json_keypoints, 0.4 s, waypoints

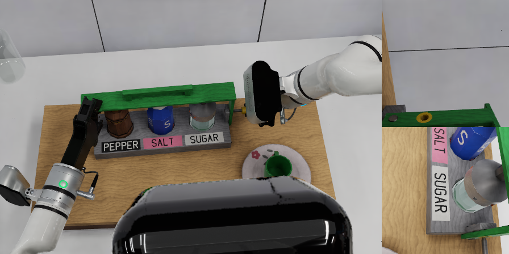R 473 -124 156, 34 32 -88, 93 2 37, 14. L 458 176 224, 95 -32 2, -2 0 100, 6. Camera -26 35 971, 50 -4 -87, -7 -100 0
{"right": {"points": [431.4, -162.0, 261.8, 456.6, -123.8, 149.5, 488.5, -123.3, 162.1]}, "left": {"points": [344.1, 214.6, 222.0, 457.4, 175.9, 237.1, 457.9, 175.8, 210.9]}}

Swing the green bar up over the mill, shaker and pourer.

{"right": {"points": [429.6, -142.7, 266.3, 461.7, -101.5, 157.9, 480.2, -101.0, 165.4]}, "left": {"points": [344.1, 213.9, 222.1, 457.3, 174.5, 233.8, 457.6, 174.5, 213.8]}}
